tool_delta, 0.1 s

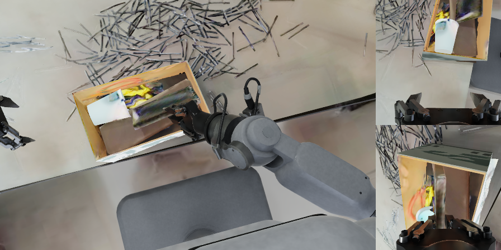R -49 1072 208, -62 71 33, 30 60 -74, 15. L -357 990 166, 28 96 4, 48 -10 -87, 87. Camera 1199, 0 99 16, 100 0 0

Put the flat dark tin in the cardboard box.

R502507505500500500485 L500500500500500500501
